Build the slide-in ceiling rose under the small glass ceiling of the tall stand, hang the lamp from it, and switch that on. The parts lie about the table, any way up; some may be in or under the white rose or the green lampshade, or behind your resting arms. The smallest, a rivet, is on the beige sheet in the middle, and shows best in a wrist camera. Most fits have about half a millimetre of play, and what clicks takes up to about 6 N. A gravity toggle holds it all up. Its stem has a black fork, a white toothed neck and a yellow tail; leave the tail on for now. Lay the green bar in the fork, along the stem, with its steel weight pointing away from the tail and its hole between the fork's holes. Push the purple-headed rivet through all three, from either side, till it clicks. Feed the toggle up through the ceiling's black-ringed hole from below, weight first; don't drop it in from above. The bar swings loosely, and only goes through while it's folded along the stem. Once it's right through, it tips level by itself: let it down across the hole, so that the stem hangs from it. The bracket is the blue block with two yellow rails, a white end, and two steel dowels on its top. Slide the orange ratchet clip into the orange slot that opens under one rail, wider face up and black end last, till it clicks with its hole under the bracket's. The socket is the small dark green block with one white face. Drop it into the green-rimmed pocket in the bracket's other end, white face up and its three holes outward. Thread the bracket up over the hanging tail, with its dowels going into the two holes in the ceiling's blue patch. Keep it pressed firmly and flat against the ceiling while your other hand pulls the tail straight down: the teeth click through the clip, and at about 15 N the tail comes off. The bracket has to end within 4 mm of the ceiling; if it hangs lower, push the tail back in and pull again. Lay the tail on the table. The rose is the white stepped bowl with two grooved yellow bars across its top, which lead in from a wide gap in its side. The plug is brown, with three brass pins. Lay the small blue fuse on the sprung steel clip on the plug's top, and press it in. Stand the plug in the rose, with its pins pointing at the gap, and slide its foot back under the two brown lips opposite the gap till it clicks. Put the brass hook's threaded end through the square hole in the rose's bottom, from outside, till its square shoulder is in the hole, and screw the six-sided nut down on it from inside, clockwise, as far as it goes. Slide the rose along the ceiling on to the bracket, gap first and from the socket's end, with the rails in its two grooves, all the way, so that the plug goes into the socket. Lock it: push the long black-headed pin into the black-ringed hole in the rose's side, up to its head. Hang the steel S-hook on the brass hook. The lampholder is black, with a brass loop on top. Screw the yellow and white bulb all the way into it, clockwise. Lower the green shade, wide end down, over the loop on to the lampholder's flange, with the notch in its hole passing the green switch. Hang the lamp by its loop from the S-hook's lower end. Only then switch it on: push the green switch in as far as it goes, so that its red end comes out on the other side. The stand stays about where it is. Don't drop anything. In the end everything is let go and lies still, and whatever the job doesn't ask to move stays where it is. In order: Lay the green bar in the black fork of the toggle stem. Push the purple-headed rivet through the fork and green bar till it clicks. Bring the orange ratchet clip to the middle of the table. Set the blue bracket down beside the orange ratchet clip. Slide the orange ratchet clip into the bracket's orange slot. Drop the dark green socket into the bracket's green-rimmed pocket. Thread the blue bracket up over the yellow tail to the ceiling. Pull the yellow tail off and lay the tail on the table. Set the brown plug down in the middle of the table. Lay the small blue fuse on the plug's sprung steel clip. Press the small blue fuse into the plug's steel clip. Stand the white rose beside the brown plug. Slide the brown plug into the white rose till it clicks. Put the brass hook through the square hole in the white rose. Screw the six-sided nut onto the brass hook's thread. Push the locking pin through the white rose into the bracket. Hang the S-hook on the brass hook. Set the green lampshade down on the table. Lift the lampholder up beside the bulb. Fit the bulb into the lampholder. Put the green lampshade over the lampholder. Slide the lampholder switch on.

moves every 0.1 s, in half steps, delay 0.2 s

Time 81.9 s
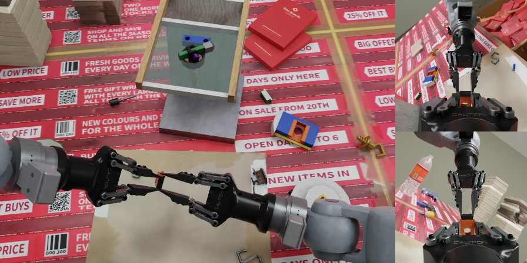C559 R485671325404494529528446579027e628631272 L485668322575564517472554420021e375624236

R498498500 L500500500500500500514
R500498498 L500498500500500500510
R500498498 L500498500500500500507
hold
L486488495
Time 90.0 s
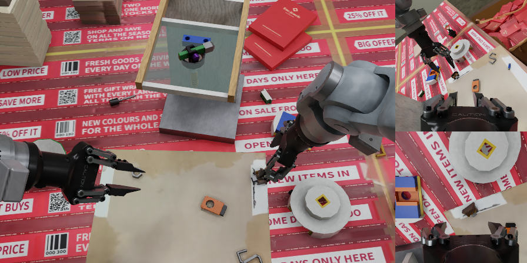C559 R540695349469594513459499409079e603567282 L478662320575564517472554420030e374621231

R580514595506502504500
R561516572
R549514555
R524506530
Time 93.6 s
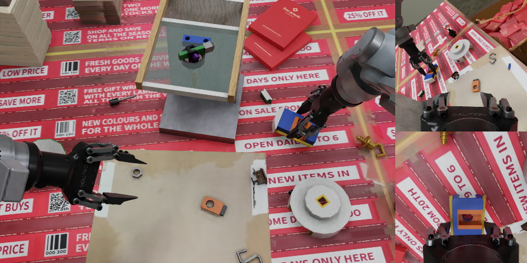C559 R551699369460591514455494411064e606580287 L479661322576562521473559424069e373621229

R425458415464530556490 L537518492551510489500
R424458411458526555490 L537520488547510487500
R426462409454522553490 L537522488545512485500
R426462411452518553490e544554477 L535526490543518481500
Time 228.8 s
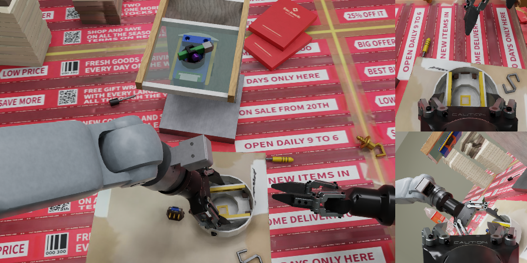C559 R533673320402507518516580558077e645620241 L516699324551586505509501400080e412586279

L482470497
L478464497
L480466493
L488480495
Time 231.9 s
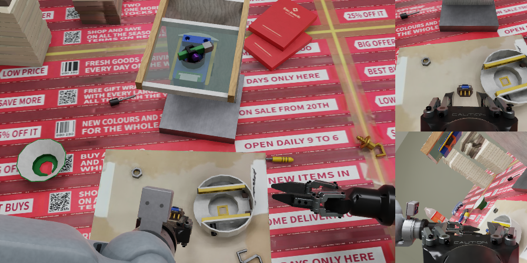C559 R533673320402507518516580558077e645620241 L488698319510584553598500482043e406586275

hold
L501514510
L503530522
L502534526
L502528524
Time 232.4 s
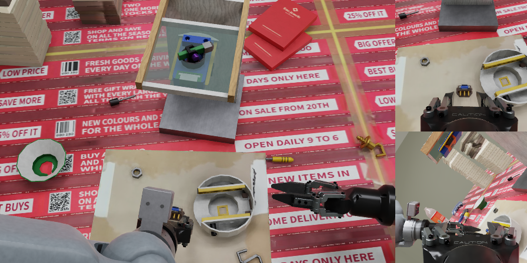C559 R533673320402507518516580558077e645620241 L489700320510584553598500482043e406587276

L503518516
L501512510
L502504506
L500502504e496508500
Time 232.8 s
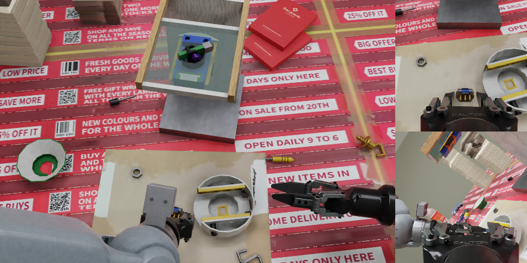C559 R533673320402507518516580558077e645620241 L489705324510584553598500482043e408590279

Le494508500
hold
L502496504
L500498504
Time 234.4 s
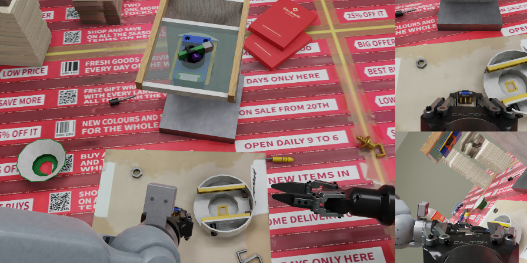C559 R533673320402507518516580558077e645620241 L489705324510583554598500483028e408591279

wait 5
R500500500500500500470 L500482498
R500500500500500500470 L500460498
R502518504517494487478 L524444500494526504490
R501534508534486476494 L544446495490550507490
R501540520546480471500 L554448505490564505490e482466471
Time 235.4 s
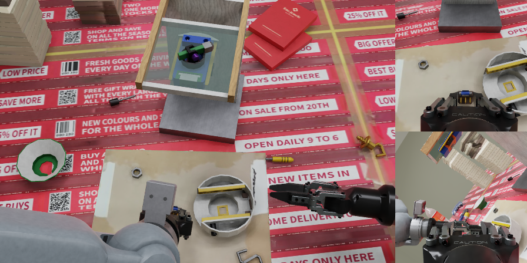C559 R533675319402510516518577562047e644620242 L491700322512586550597501474028e407588276

R501546522552476469500 L559456510490572505490e489478481
R503544522552474471500 L555464520494568504490
R503542520548474473500 L555470524498566500490
R503538520544474477500 L553482521498562496490
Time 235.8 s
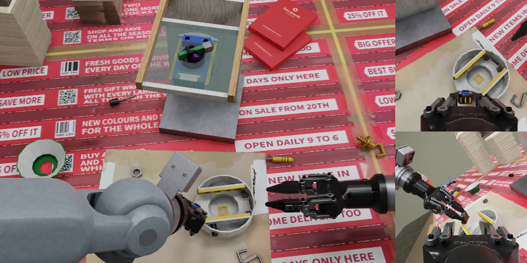C559 R533683321404526506519550585047e643622247 L502693321528590534576501435028e405582273

R501534518539472480500 L551486521500558496490e541476519
R501534516537472482500e484524531 L551492519502554494490e555468524
R501534516535472484500e482526529 L551496521505554492490
R501528514527478488500 L539502519503542492490
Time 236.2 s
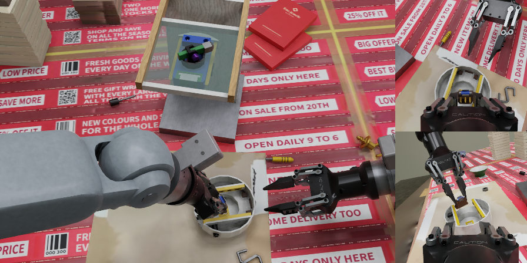C559 R533693324410543496503515599047e640625254 L516690323544589514533499406028e411580276

R501522512521482491500 L533502518502530494490
R501508508510490495500 L517498513502514496490e525490510
R500502506 L505498508e514488503
L498496506
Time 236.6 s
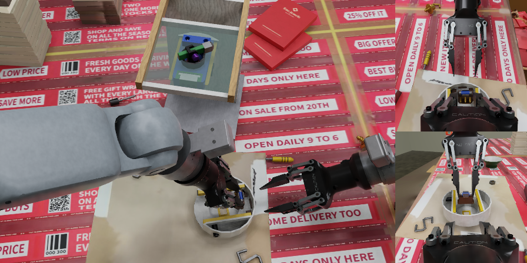C559 R533697325414550491490501600047e637628258 L523691324550586504510499400028e418579280

L500496504
L502496504
L502496504
L502496504
L502496502
L502496502
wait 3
R492504499 L500518502500492504490
R484510499500496500500 L500538502499482508490
R480514497500494500500 L500548494497480510490
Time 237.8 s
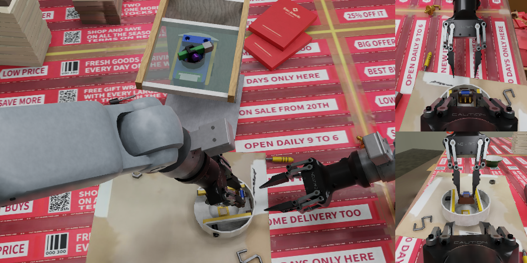C559 R533698326414550491490500600047e637628259 L522691326549587506513500401028e420578281

R480516499500494500500 L503544492497480510490
R488512499 L504526494498488506490e533488510
R492508497 L505514492498496504490e532478504
R498504498 L496504500
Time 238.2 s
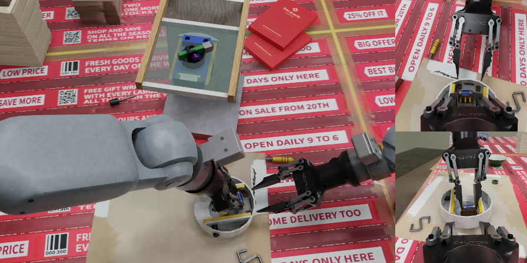C559 R529700326414550488487500599047e635630262 L523699326543590511526499404028e423580284

R498504498 L496504500
hold
hold
hold
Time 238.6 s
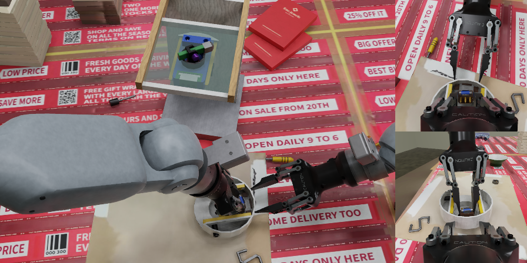C559 R529701326414550488487500599047e635630262 L522700326542590511527500404028e426578284

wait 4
L502502500
L506502500500498502490
L508502499
L508500497502502500490
L506500496502512496490e508492499
L508500497503520492490e504496500
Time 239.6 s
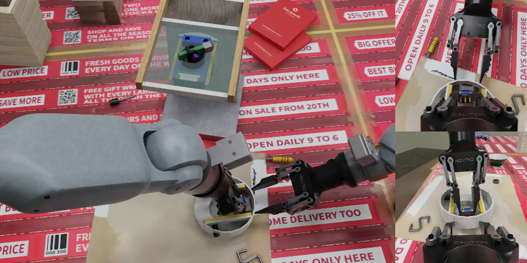C559 R529701326414550488487500599047e635630262 L523700326541591512528500404028e427578285

L506500502501518492490
L510500507501514490490
L508500507501506492490
hold
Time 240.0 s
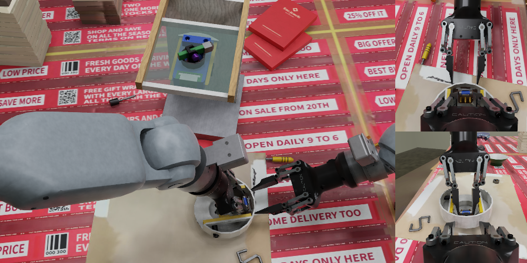C559 R529701325414550488487501599047e635630262 L525700325546588508516500401028e427578285

hold
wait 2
R498498500 L506500500502504500490
R496498500 L512498501502506502490
R494496498 L514496501
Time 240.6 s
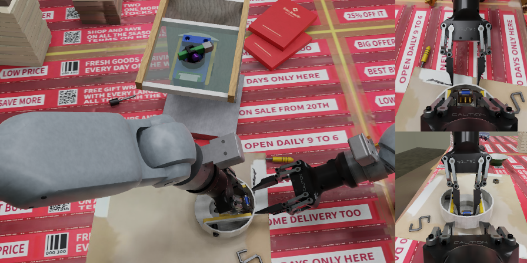C559 R529701326414550488487500599047e635630262 L525700326548587507514500401028e427579285

R492496497 L510496499e496512504
R490494495500498502500 L508494499500502498490e488514501
R490494495 L512492499
R490494495 L510492499
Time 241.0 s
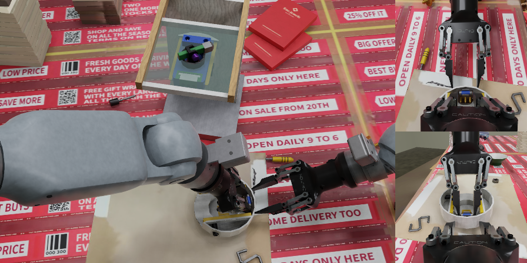C559 R529701326414551489487501599047e635630262 L527700326547588506512501401028e428579285

R490494495 L510494499
R492496497 L508494499
R496496498 L504496498
R498498500 L502498498
R500500500 L500500498500500500490
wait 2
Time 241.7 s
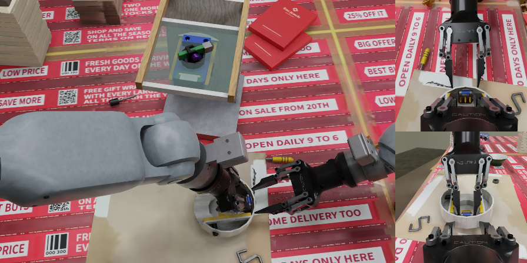C559 R529701326414550488487500599047e634630263 L526700326548588506512500401028e427580285

hold
hold
L502500498500502500514
L500498498500502500509
L500498500500500500507
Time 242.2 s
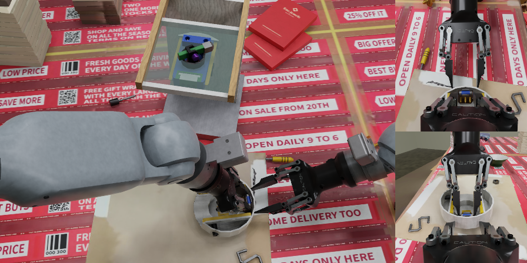C559 R529701326414550488486501599047e634630263 L526700326548588506512500401029e427580285

hold
L488476499
L478456497
L470444498
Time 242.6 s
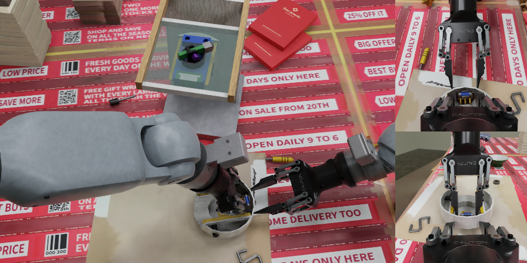C559 R528701325414550488486501599047e634630263 L526699325547588506512500401035e425579284

L470446492
L482468495
L494490498
L500502496
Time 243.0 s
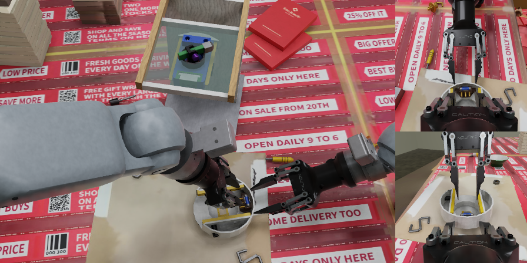C559 R528701326414550488486501599047e634630263 L521690325548588507513501401036e421574280

hold
hold
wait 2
R518490503500502498482 L498500498500502500540
R536480504500502498482 L498500500500502500540
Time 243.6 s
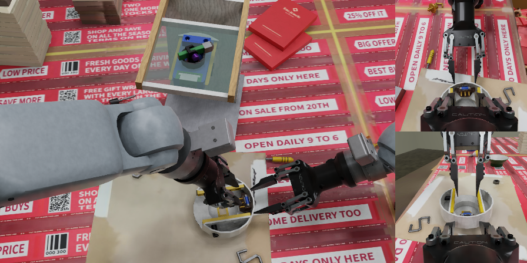C559 R528701326414550488486501599047e635630262 L521689325548588506512501401036e421573279

R567470520497504492487 L496500500500500500540
R590470536491506483500 L492502501500498500522
R607470555487512477500 L490504499500498500510e502490494
R610474559486514473500 L488504499e502488494
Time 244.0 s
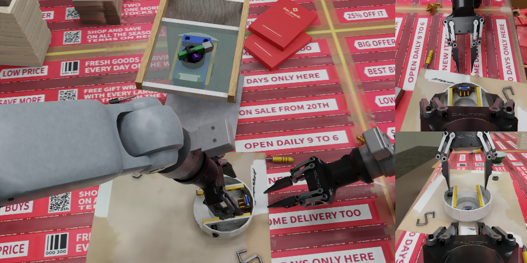C559 R541697328417555487488506599029e636627261 L520689325548588506512500401083e421573279

R608476561486516471500 L488504497
R608476563486518469500 L486504497500498498500
R604480563484520467500 L484504497
R604482567484522465500 L484506497
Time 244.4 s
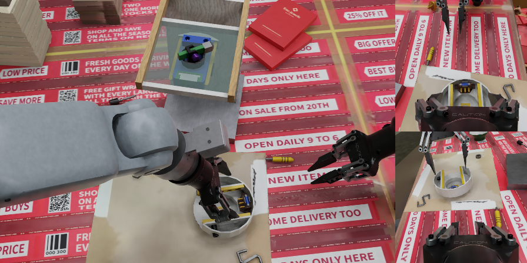C559 R563693338430570488501519598029e636622263 L518690325548587507513500401086e420572278

R602494569486524463500 L486506495
R602502569486526461500 L484506497498498498500
R594514562488526463500 L484506497
R592522558490526463500 L484506497
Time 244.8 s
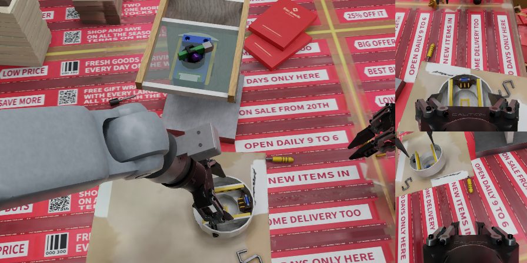C559 R583692350449585488523527594029e631617271 L516691324549587507514500401086e418573277

R570524541494522474500 L490504495
R548520529495516482500 L492502497
R527512516499508492500e485486517 L494502498
R507502508e491486509 L496502498
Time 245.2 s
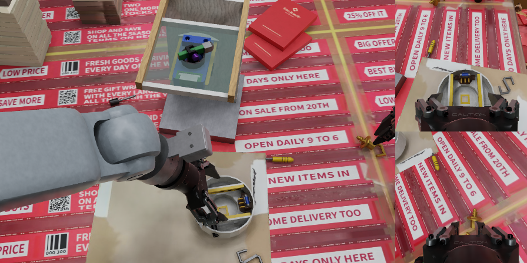C559 R598697359465593490542525587029e626612278 L514692324549587507514500401086e416573276

R506498502
hold
hold
hold
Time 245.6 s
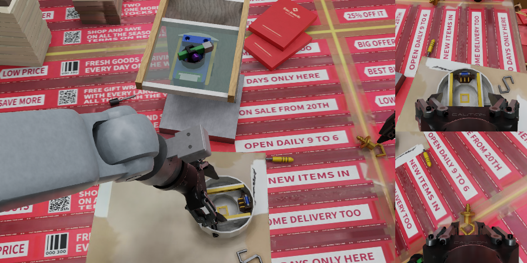C559 R599698360466594491543524587029e627611277 L513692324549587506514499401086e417574277

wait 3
R496508498512504495500 L506510500500498500500
R492518497525508490500 L514522503
R483522485529508490500 L518528497496500500500
R475522484529506490500 L518522501
R475528484516502495500 L516518505
R477532490506500498500 L514518505
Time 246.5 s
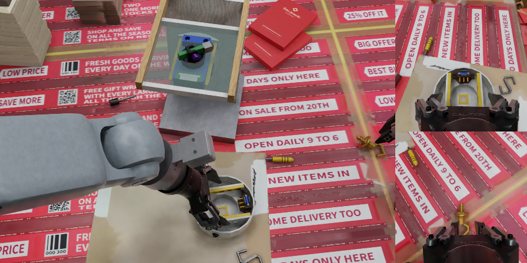C559 R599702361475596513552502585029e634611268 L515697324549587506515498401086e418576279

R486526497 L510512503
R492518495e496492506 L508508503
R494508498e496488506 L506502502
L506500502
